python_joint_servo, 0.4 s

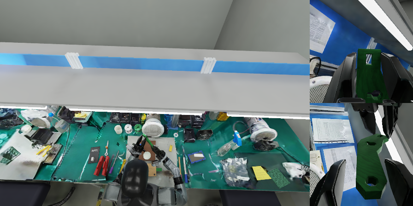R joints -17 -29 6 -11 -62 -36 -23, 277 -50 230, 52 73 45, -32 -32 89, 46. L joints -26 12 -24 -34 -36 0 12, 308 18 304, 77 -35 52, -58 -72 37, 29. Camera -48 -66 1090, 64 3 -76, 7 -100 2
right.servo_j([-0.292, -0.512, 0.110, -0.192, -1.077, -0.623, -0.399])
right.gripper.move(0.046)
left.servo_j([-0.447, 0.218, -0.422, -0.592, -0.627, 0.007, 0.213])
left.gripper.move(0.029)

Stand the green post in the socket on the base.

right.servo_j([-0.316, -0.497, 0.119, -0.195, -1.062, -0.608, -0.367])
right.gripper.move(0.045)
left.gripper.move(0.000)
